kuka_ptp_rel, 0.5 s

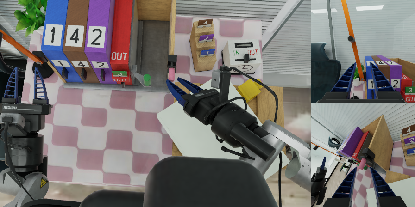R joints -16 -53 38 -135 -21 32 -23, 376 -5 240, 63 70 -35, 39 -67 -64, 41. L joints 34 48 -5 -123 -115 40 -59, 359 361 319, 96 0 28, 1 -100 -1, 43. Camera 96 33 1106, 25 1 -97, 5 -100 0

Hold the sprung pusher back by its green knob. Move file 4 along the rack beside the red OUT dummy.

R: PTP_REL {A1 6.17, A2 13.92, A3 8.57, A4 10.16, A5 35.15, A6 -6.94, A7 -19.92}
R: GRIP(47.5)
L: PTP_REL {A1 -11.45, A2 -12.72, A3 -14.35, A4 18.87, A5 -10.85, A6 2.46, A7 0.51}
L: GRIP(36.9)
